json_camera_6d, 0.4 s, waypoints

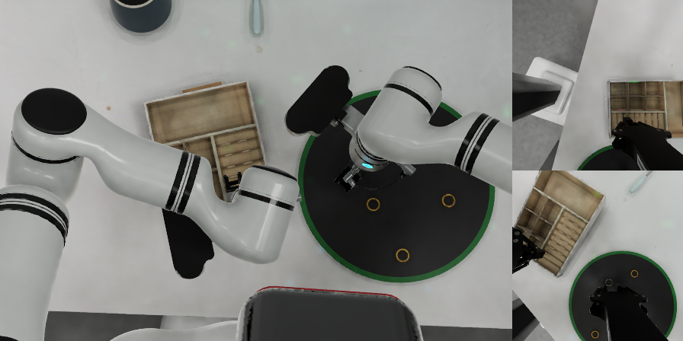R 146 2 1061, 1 20 98, 69 -71 14, 24. L -24 52 1024, -3 6 100, -22 -97 5, 1. Camera 1067, 0 -20 -98
{"right": {"position": [0.146, 0.002, 1.061], "rotation": [-0.727, -0.672, 0.142, 0.686, -0.713, 0.141], "gripper": 0.024}, "left": {"position": [-0.024, 0.052, 1.024], "rotation": [-0.975, 0.215, -0.044, -0.218, -0.975, 0.054], "gripper": 0.001}}

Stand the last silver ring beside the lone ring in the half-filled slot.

{"right": {"position": [0.143, 0.005, 1.065], "rotation": [-0.731, -0.668, 0.142, 0.683, -0.716, 0.145], "gripper": 0.024}, "left": {"position": [-0.023, 0.053, 1.028], "rotation": [-0.975, 0.217, -0.043, -0.220, -0.974, 0.055], "gripper": 0.000}}
